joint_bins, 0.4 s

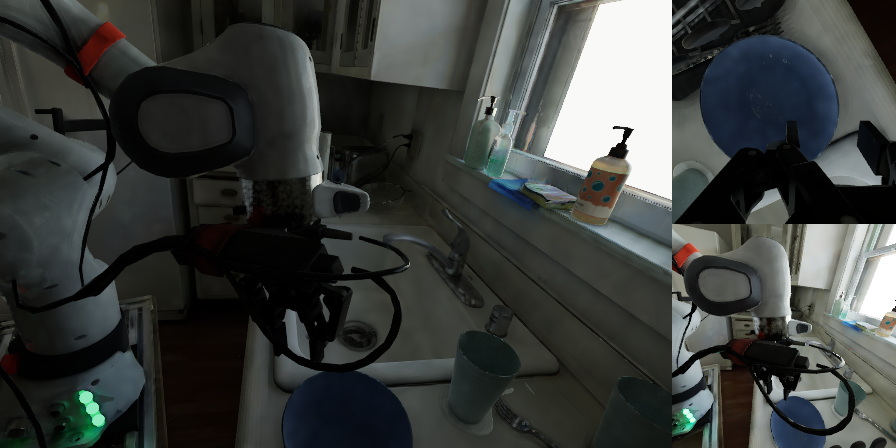R joints -15 -47 -25 -171 -34 133 -48, 251 -210 166, 7 -20 -98, -59 78 -20, 49. Camera 121 -478 479, 47 78 -42, 88 -47 11

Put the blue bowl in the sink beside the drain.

134 133 89 121 91 136 60 89
